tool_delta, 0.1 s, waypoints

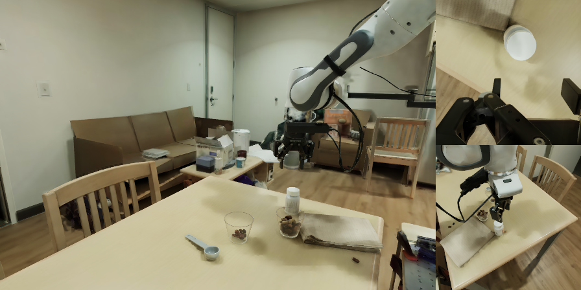R 269 307 910, -3 100 0, -100 -3 -3, 70. Camera 471, 0 24 97, 100 0 0

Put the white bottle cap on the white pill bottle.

R482497486504500499501
